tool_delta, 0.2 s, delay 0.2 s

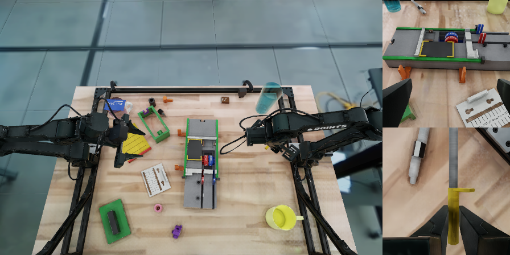R 312 820 304, 19 96 18, 71 -1 -70, 9. L -187 742 272, 85 53 1, 1 0 -100, 80. Camera 937, -1 91 42, 100 1 0

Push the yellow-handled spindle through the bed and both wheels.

R504501490500501423491 L500500500500500500501
